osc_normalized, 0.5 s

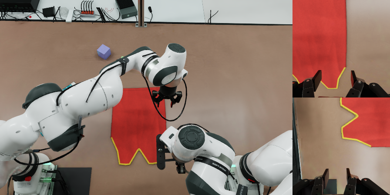R 11 -163 232, 1 -4 -100, 100 2 1, 41. L 280 -121 174, -24 4 -97, -1 -100 -3, 64. Camera -147 -15 1145, 44 -1 -90, 1 -100 2

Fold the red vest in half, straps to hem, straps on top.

[0.004, -0.001, -0.002, 0.010, -0.001, -0.005, 0.09, 0.000, 0.002, 0.004, -0.001, -0.003, 0.004, -0.45]
